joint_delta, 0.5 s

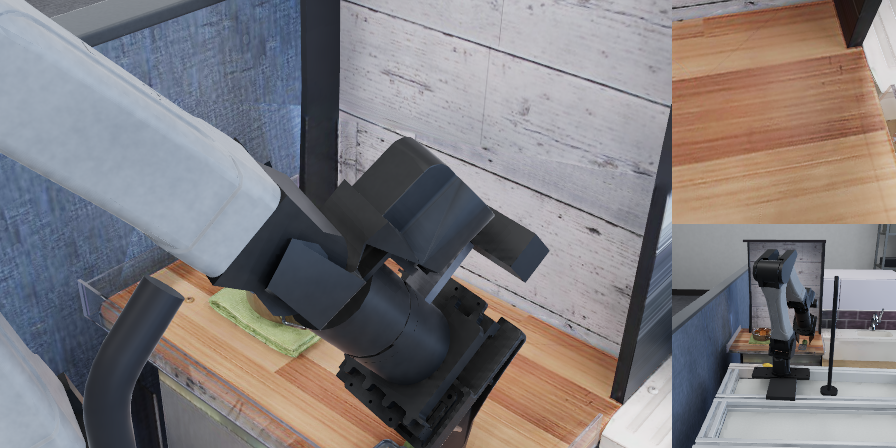R joints -20 72 26 -5 -7 -8, 261 -80 19, 63 -11 -77, -17 -99 0, 46. Camera -134 -355 515, 61 56 -55, 68 -74 0

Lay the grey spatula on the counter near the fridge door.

R497442602352500496499
